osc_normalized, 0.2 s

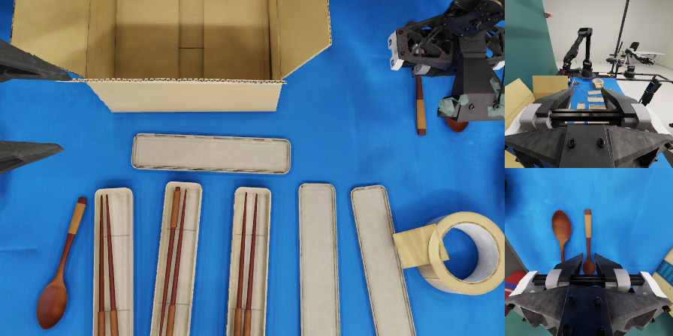R 157 -256 39, 1 2 -100, -4 100 2, 21. L -3 180 298, -1 -100 -1, -100 1 3, 61. Camera -135 12 681, 21 -2 -98, 1 -100 2

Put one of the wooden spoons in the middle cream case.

[0.000, 0.000, -0.061, -0.017, 0.018, -0.002, 0.29, 0.000, 0.000, 0.000, 0.000, 0.000, 0.000, -1.00]
